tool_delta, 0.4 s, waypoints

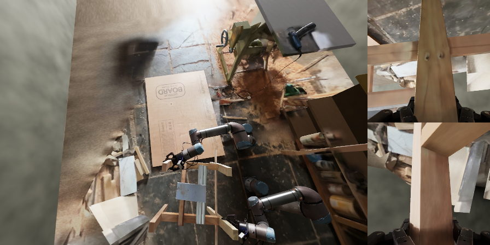R -138 1086 -12, -86 28 -42, 45 7 -89, 63. L 290 1156 -422, -90 43 5, -10 -10 -99, 54. Camera 1651, 0 95 30, 100 0 0

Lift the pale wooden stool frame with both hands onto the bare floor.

R499576532500500500460 L524578493500500500460
